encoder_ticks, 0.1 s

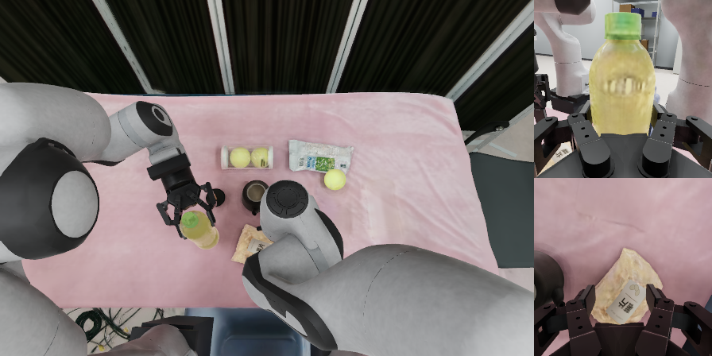R joints 40 -6 -5 -162 0 157 58, 303 -33 98, 1 2 -100, -93 -37 -1, 57. L joints 11 28 -6 -119 -24 69 119, 296 158 189, -87 -47 -14, -47 88 0, 60. Camera 152 -12 873, 38 2 -93, 5 -100 0
2503,1984,1991,204,2049,3839,2709,57,2169,2370,1978,691,1774,2835,3404,60

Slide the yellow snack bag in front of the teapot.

2500,1964,1989,192,2025,3819,2733,57,2169,2370,1978,691,1774,2835,3404,21
